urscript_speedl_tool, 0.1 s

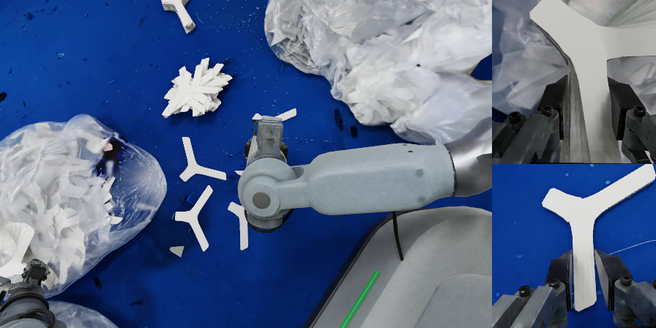R 45 743 228, 4 85 53, 100 0 -9, 21. L -448 691 -68, -50 81 31, 36 -13 92, 28. Camera 758, 0 98 22, 100 0 0

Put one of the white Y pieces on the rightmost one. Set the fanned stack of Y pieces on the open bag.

speedl(in_tool([0.001, 0.001, -0.004, 0.00, 0.00, 0.00]), a=5) # right
rq_move(229) # right
speedl(in_tool([0.000, -0.006, 0.014, 0.00, 0.00, 0.00]), a=5) # left
rq_move(212) # left
